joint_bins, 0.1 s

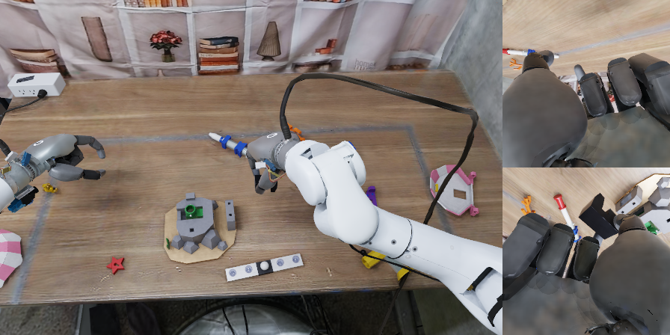R joints -24 -47 -51 -142 -59 -47 75, 461 -56 202, -4 2 -100, -100 0 4, 23, tips -46 -148 232, -46 -180 232, -14 -138 140, 5 -143 133, 21 -150 124. L joints 58 67 10 -95 4 -11 -12, 564 303 155, 10 -49 -86, 98 19 0, 35, tips -67 146 221, -66 190 221, -32 150 130, -10 154 129, 2 168 110. Camera 34 -9 875, 57 -4 -82, -7 -100 0

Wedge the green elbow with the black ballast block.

133 139 121 135 124 127 130 26 128 128 128 128 128 128 128 128 128 128 128 128 128 128 128 128 128 128 128 128 128 128 100 128 128 128 128 128 128 128 128 128 128 128 128 128 128 128
